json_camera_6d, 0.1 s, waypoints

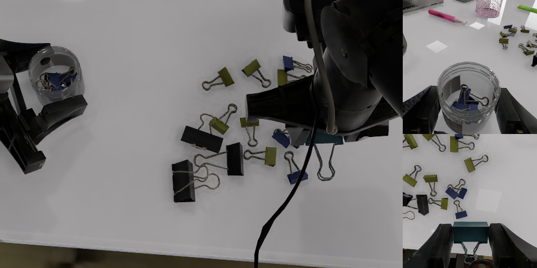R 117 -4 821, -4 34 94, 100 -5 6, 35. L -149 -54 888, 76 -29 57, 52 80 -28, 50. Camera 853, 5 -33 -94
{"right": {"position": [0.117, -0.004, 0.821], "rotation": [-0.070, -0.940, 0.334, 0.997, -0.053, 0.060], "gripper": 0.035}, "left": {"position": [-0.149, -0.054, 0.888], "rotation": [0.380, -0.516, -0.768, 0.522, 0.805, -0.283], "gripper": 0.050}}

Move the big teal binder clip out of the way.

{"right": {"position": [0.115, -0.003, 0.818], "rotation": [-0.072, -0.943, 0.326, 0.996, -0.053, 0.067], "gripper": 0.030}, "left": {"position": [-0.148, -0.054, 0.888], "rotation": [0.378, -0.509, -0.773, 0.517, 0.809, -0.280], "gripper": 0.044}}
